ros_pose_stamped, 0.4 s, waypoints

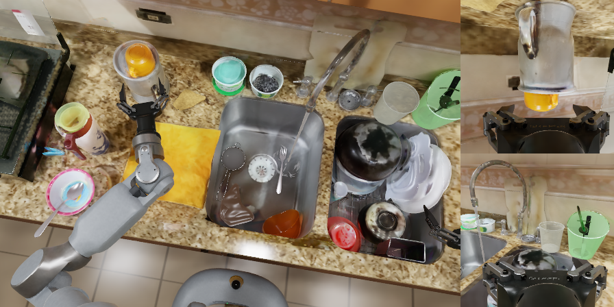R 418 -474 423, 90 34 -29, 36 -93 2, 102. L 634 369 426, 94 34 0, -34 94 -1, 101. Camera 162 33 1265, 33 5 -94, 16 -99 0
right_pose: {position: {x: 0.4184, y: -0.4738, z: 0.4229}, orientation: {x: -0.788, y: -0.151, z: -0.588, w: 0.103}}
right_gripper: {position: 0.1018}
left_pose: {position: {x: 0.6341, y: 0.3688, z: 0.4262}, orientation: {x: -0.124, y: 0.698, z: 0.120, w: 0.695}}
left_gripper: {position: 0.1006}

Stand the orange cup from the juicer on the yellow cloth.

left_pose: {position: {x: 0.7156, y: 0.3975, z: 0.4259}, orientation: {x: -0.124, y: 0.697, z: 0.126, w: 0.695}}
left_gripper: {position: 0.1016}
